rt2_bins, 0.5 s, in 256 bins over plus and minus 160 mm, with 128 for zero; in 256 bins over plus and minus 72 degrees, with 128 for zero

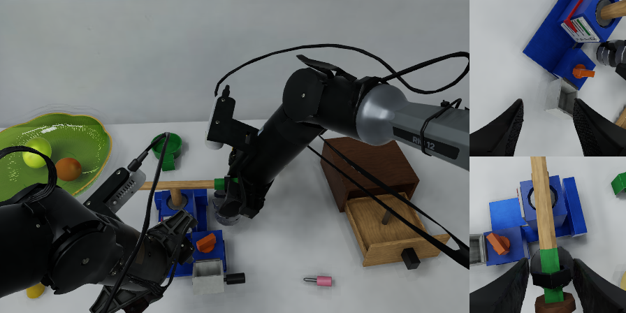R 373 36 78, 8 49 -87, 99 -15 1, 44. L 246 112 92, 34 -22 -91, 61 -69 39, 49. Camera 8 25 540, 69 0 -72, -3 -100 -3

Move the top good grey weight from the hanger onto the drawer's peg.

0 128 127 128 128 128 128 155 128 128 128 128 128 128 127
